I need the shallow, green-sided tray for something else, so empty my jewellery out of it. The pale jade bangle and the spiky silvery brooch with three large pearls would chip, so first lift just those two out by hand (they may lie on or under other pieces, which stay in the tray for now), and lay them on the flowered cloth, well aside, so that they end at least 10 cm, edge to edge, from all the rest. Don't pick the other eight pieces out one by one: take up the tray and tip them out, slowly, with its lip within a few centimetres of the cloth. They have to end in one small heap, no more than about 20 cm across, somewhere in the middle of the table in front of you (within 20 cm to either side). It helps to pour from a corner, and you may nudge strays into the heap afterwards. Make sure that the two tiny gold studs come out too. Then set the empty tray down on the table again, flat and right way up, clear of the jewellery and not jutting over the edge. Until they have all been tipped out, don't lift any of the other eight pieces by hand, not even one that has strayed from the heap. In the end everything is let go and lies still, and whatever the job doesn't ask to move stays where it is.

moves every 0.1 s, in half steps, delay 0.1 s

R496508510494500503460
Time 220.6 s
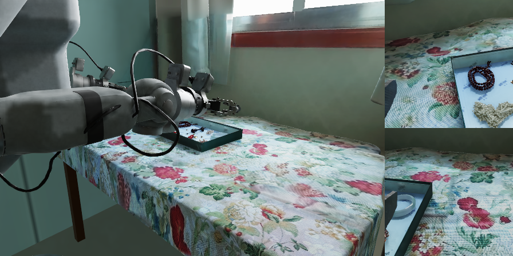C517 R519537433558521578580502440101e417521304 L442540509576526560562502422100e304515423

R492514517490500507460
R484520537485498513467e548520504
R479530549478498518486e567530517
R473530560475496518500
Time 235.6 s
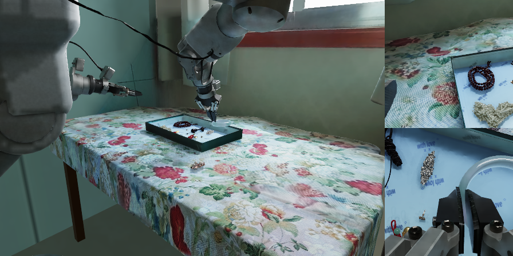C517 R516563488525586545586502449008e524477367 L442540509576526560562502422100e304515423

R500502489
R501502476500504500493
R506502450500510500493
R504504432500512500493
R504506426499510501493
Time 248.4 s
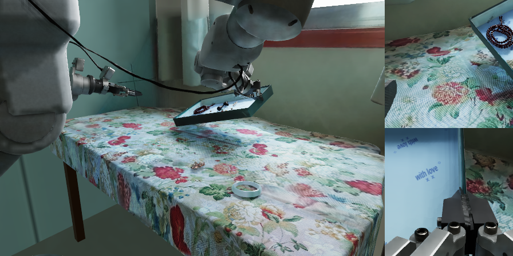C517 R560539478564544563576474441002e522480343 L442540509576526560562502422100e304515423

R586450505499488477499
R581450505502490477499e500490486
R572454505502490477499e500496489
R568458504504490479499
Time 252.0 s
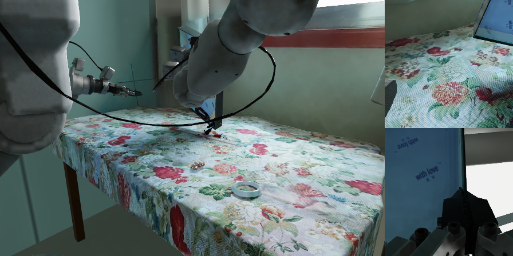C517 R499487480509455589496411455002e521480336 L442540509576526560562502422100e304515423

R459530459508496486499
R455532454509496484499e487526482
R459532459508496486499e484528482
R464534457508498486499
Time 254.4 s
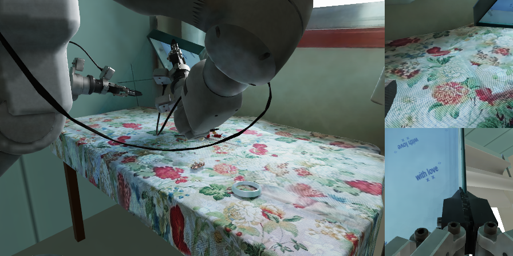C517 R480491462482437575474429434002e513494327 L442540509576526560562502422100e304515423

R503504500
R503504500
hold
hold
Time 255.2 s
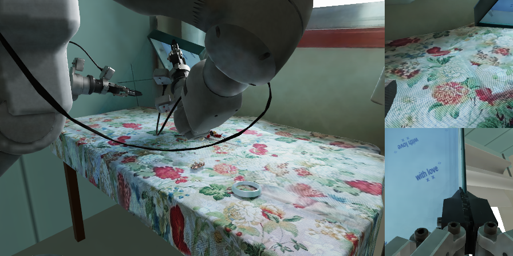C517 R481491462484437576474428435002e513492326 L442540509576526560562502422100e304515423

R543456483486504520499
R557438480482506527499
R562432476481504529499
R555436477482502530499
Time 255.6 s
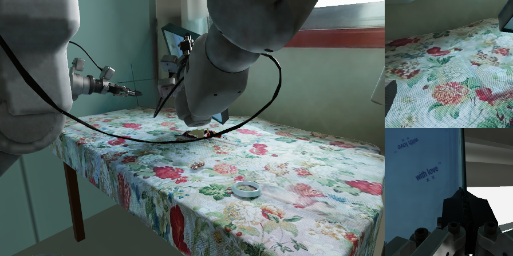C517 R492485459497446584484417447002e512482316 L442540509576526560562502422100e304515423

R555446477482504530499
R552452480482502530499
R552462480482500530499
R556468479485498530499
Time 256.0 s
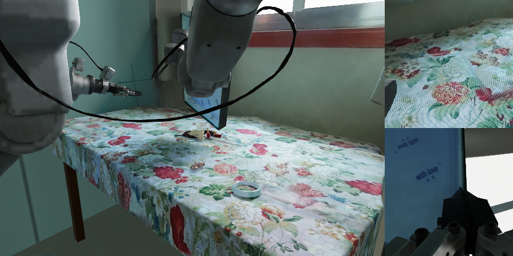C517 R506477455511461591503408460002e509467304 L442540509576526560562502422100e304515423

R559480479487496531499
R563488480488496533499
R563496480488498533499
R566502480489498531499
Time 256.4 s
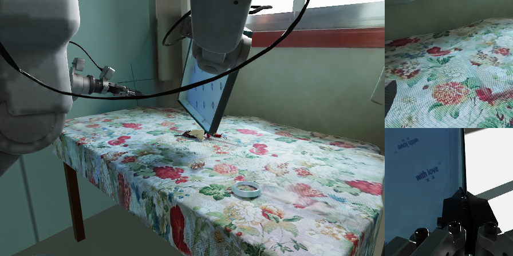C517 R518476451517475595527408471002e503457296 L442540509576526560562502422100e304515423

R567510478491498530499
R570514478491500530499
R567522481492502528499
R565524481492502526499
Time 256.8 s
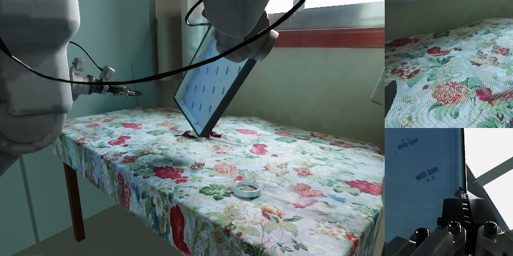C517 R532479447521487597549416478002e499452293 L442540509576526560562502422100e304515423

R562532481491502527499
R565530479492502526499
R562534481494502524499
R562538481492504523499
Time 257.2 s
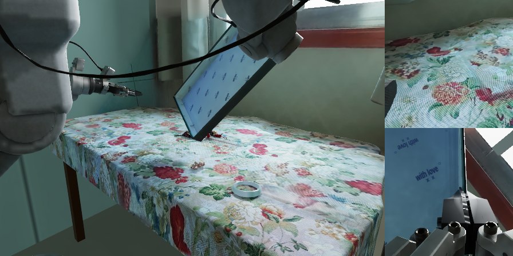C517 R543487443524498597565426483002e499451292 L442540509576526560562502422100e304515423

R558540483492504523499
R553540484493504521499
R555542486493506521499
R553544484493506521499
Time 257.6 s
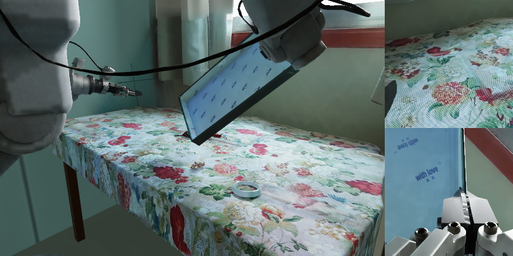C517 R555496439526508596576437485002e499452293 L442540509576526560562502422100e304515423

R553546484492504520499
R553548484491506519499
R555548486491506519499
R551548487492506517499
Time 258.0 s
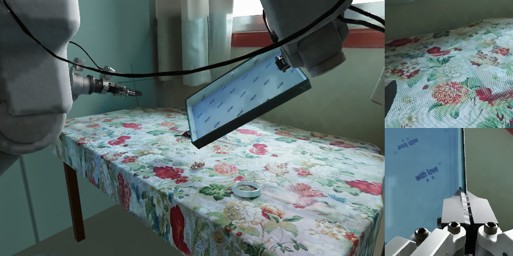C517 R565507436528519594584448486002e502455295 L442540509576526560562502422100e304515423

R552548486492508517499
R549548486491510519499
R549550486489510517499
R548548487491508516499
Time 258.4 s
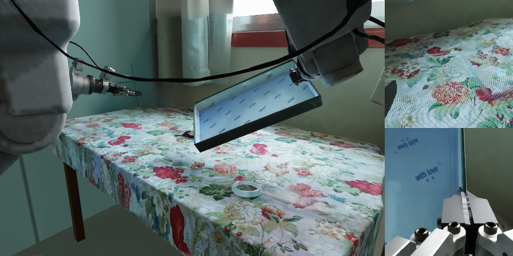C517 R575520433530532590590460484002e505458298 L442540509576526560562502422100e304515423

R548548487491508516499
R549550489491510516499
R548550490493512516499e510538518
R544552492493512516499e509540517
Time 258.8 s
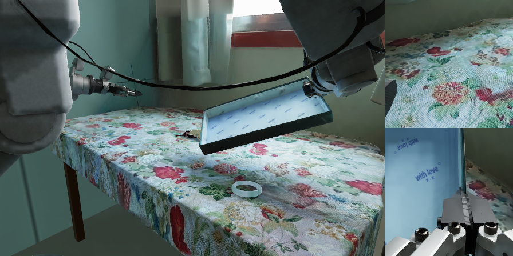C517 R583530430532541586593469481002e507462301 L442540509576526560562502422100e304515423

R541558486492514517499
R541560486492516517499
R541556489495516517499
R538556492495516517499
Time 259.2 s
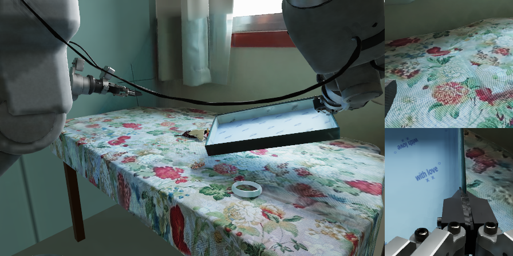C517 R591543427535550579594479472002e509469305 L442540509576526560562502422100e304515423

R538558492495518517499
R538558492495520517499
R535560492496522516499
R532560492496522516499
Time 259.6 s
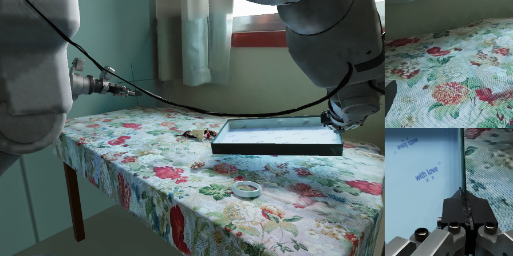C517 R598556425538559572591489461002e511475311 L442540509576526560562502422100e304515423

R525558494498520517499
R521550495498518514499e501538523
R518540495499516510499e499534518
R511520500502510504499
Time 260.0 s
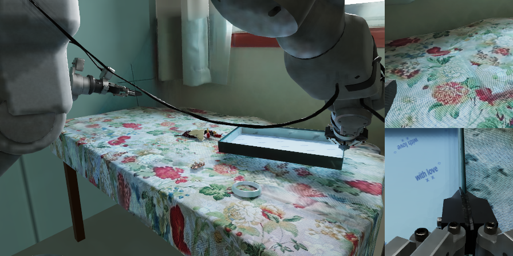C517 R603567424541565565586497449002e512482316 L442540509576526560562502422100e304515423

R507516498502506504499
R507518501502506504499
R507520501502506504499
R506516503500504503499
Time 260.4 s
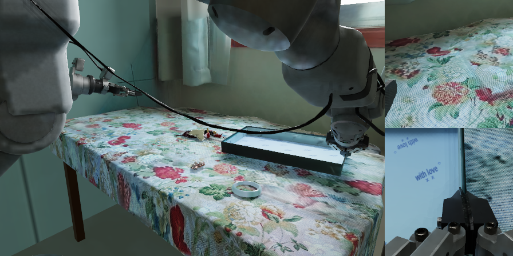C517 R605572423542566562583500444002e512485318 L442540509576526560562502422100e304515423

R506512500500504503499
R504506501
R503506503
R502510504
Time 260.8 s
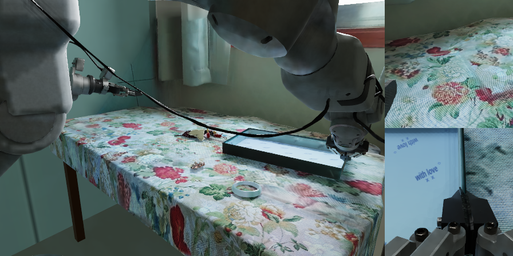C517 R606575423542567561582501442002e513486319 L442540509576526560562502422100e304515423

R500512506
R497508503
R499504499
R499504499
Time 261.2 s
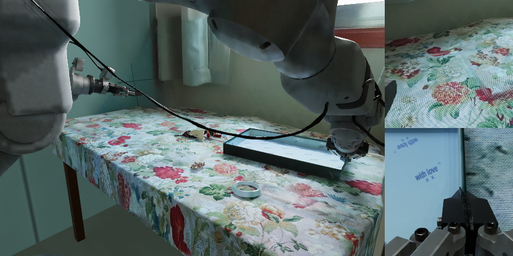C517 R606575423542566562582502442002e513487320 L442540509576526560562502422100e304515423

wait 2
R499502501499500501531
R499502501499500501531
R500500503500500500525
R501498501501500499508
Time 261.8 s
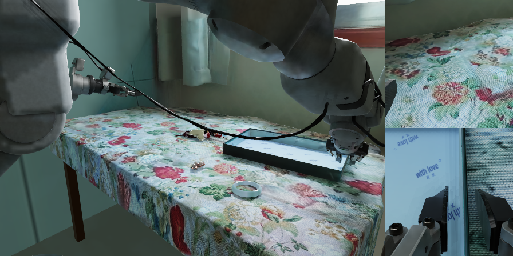C517 R605576423542567561582502442027e513487320 L442540509576526560562502422100e304515423

hold
hold
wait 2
R497478497
R496454496
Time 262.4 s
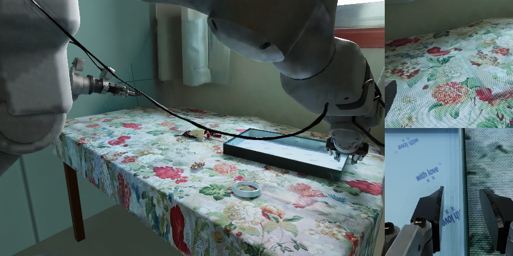C517 R605575423542567561582502442032e512486319 L442540509576526560562502422100e304515423

R487420479
R472402465
R465408458
R459428464
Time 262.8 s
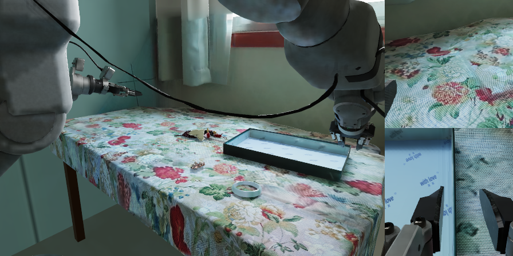C517 R603561417543567561581501441032e511477311 L442540509576526560562502422100e304515423

R470462482
R486484495
R493498504
hold
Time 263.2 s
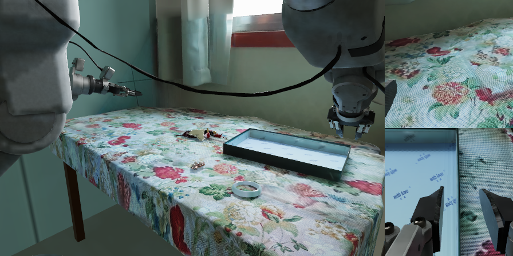C517 R598554413542566562582502442032e508470304 L442540509576526560562502422100e304515423

hold
hold
L510508496497502506460
L518516492493504510460
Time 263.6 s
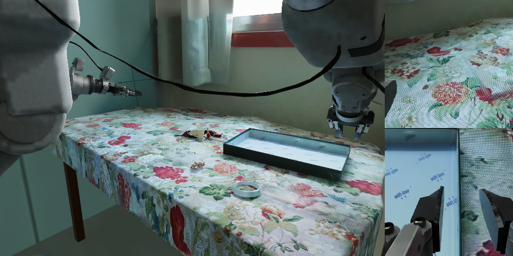C517 R598554413542567562582502442032e508470304 L442541509575527560562502421097e304515423

L535522484488506516460
L549532478485508522460
L559530473485510524460
L560532474485510524460
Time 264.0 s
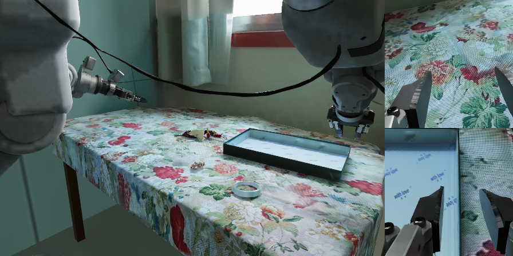C517 R598554413542567562582502442032e508470304 L448549505572544553558504419042e309520430

L562530476484510523466
L562534476482510525479e542496683
L560534477484510526493e538444768
L550542479488512530500e559430749
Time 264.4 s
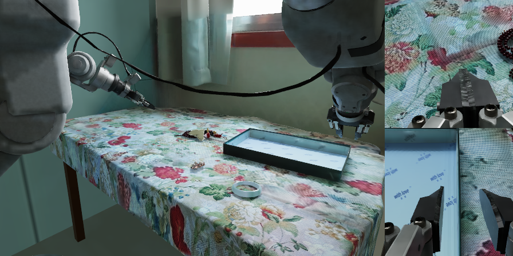C517 R598554413542567562582502442032e508470304 L459555500567562542553500415000e320525449

L534530488493510521500e556452650
L532518495496508516500
L529522489492506514500
L530518492495506514500e556470572
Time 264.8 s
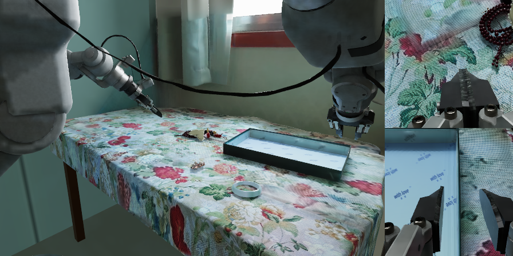C517 R598554413542567562582502442032e508470304 L466562496559574533548501412000e330516480

L521516495496504510500e547470558
L517508500499504507500
L511510500499502507500
L511508497497502506500e526484528
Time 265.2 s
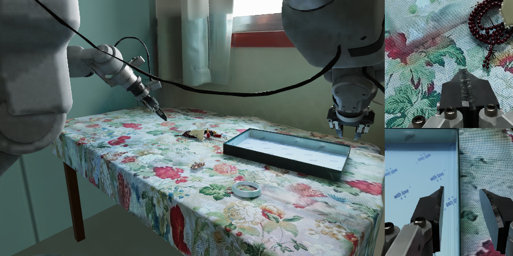C517 R598554413542567562582502442032e508470304 L470565495554579529545502411000e338512490

L513510495494502506500e526476533
L510508501497502506500
L511508500497502506500
L510508496e525480526
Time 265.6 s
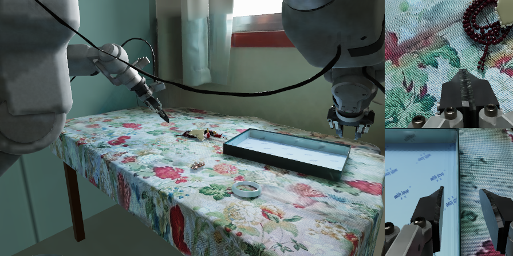C517 R598554413542567562582502442032e508470304 L472566494551582526544500410000e342510495

L507502501e516478524
L500500506
hold
hold
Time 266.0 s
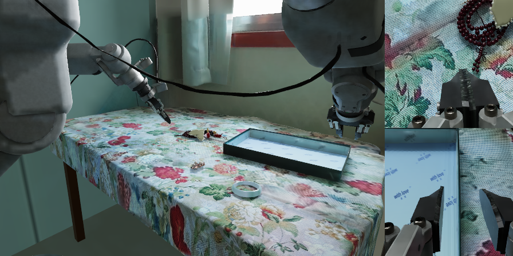C517 R598554413542567562582502442032e508470304 L473567493551583525543500410000e346508497

hold
L514526508
L531550513500500503500
L530550512e541496514
L517542508e529482522
L506542506
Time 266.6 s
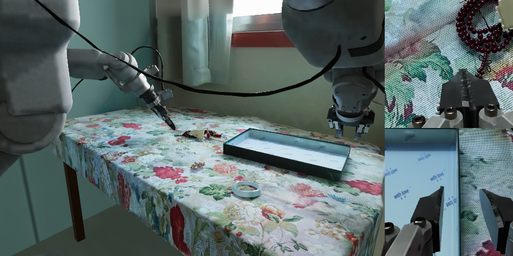C517 R598554413542567562582502442032e508470304 L478574495550583524544500410000e350508498

L505532489
L509516476e526492511
L516504466e533488515
L516500468
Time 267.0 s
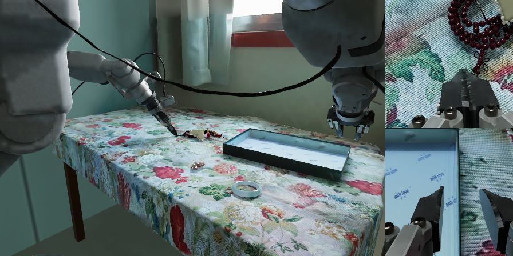C517 R598554413542567562582502442032e508470304 L480580492549583525544501410000e354507500

L522500465
L522500465e536498506
L520500470e537490510
L518500478
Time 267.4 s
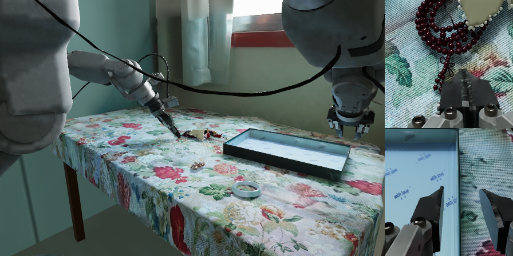C517 R598554413542567562582502442032e508470304 L483580487550583525544501410000e359507501

L503494491
L489488503
L469454509503502497500e472458526
L458422504503504494500e456442532
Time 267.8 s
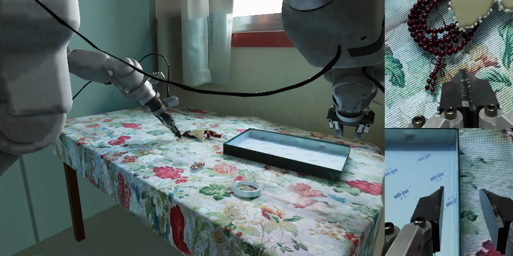C517 R598554413542567562582502442032e508470304 L481577486550583525544501410000e358503503

L453396494507508484500
L451390481508512477500
L454408476507512479500
L460426478505512483500
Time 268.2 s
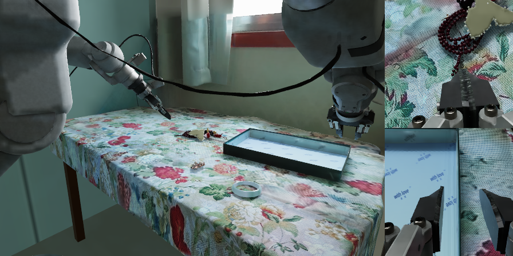C517 R598554413542567562582502442032e508470304 L473559486560576527539501408000e346493507

L478460485503508491500
L491486492
L501498493
L501500496
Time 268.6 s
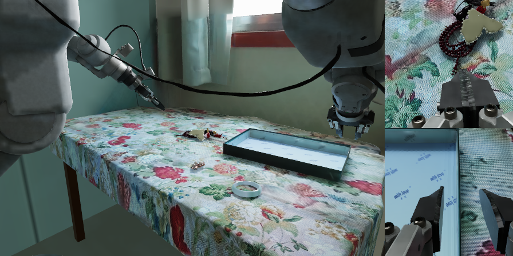C517 R598554413542567562582502442032e508470304 L469552485565572526536501407000e338488507

L501500496
L501500496
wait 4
L507516510499496504500
L515534519496492507500
L525548535496488510500
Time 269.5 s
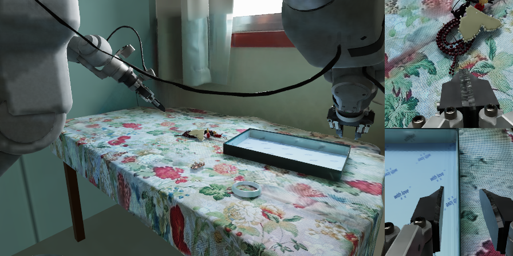C517 R598554413542567562582502442032e508470304 L470554484563573525537500407000e340490507

L529554545496486510500
L532554544496486510500
L530556547495486511500
L531556546495486511500
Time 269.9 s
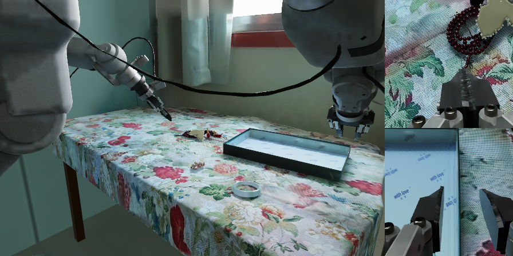C517 R598554413542567562582502442032e508470304 L476566491554580527545499411000e351495507

L531556549497486511500
L524550536499490507500e544506503
L518544525500494503500e531500505
L512534511
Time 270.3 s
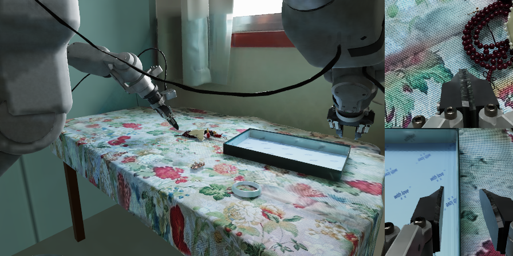C517 R598554413542567562582502442032e508470304 L481576497548583529551500414000e359499506

L513526501
L517514491
L518508484
L519502480
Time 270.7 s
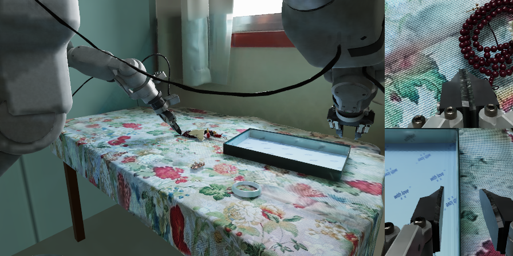C517 R598554413542567562582502442032e508470304 L484579496548583529551501414000e362500506

L521502481
L519502480e531502499
L519502480e530500501
L519500485
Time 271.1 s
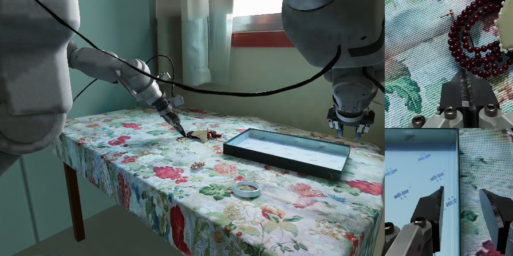C517 R598554413542567562582502442032e508470304 L488580491548583529551500414000e367502505

L517500488
L500496500
L488490510
L469458515
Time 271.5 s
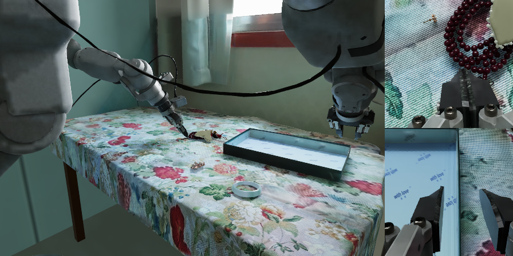C517 R598554413542567562582502442032e508470304 L489579489548583529551500414000e369501505

L458426512
L452404501503506491540
L450404489505510486540
L444416480508518480540
